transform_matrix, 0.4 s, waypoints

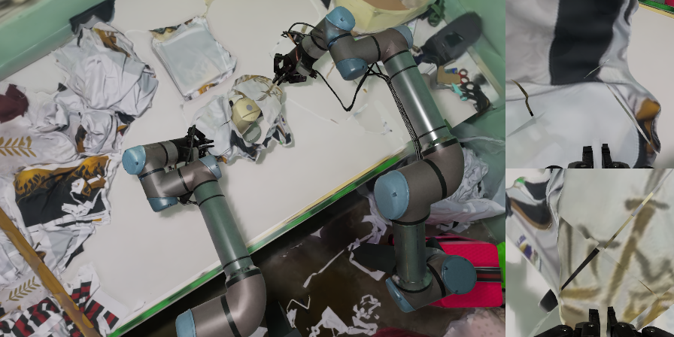R 828 -155 220, 4 61 -79, 78 47 41, 9. L 773 145 177, -5 -68 -73, -78 48 -39, 10. Camera 466 179 1518, 12 -8 -99, -53 -85 1
right matrix: -0.618 0.785 0.043 0.828 0.638 0.469 0.611 -0.155 0.459 0.405 -0.790 0.220; gripper: 0.009
left matrix: -0.621 -0.782 -0.052 0.773 -0.553 0.484 -0.678 0.145 0.556 -0.392 -0.733 0.177; gripper: 0.010

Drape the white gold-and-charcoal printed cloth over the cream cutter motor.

right matrix: -0.618 0.785 0.045 0.827 0.638 0.467 0.613 -0.154 0.460 0.407 -0.789 0.222; gripper: 0.000
left matrix: -0.620 -0.783 -0.054 0.773 -0.550 0.482 -0.682 0.144 0.560 -0.393 -0.729 0.176; gripper: 0.000
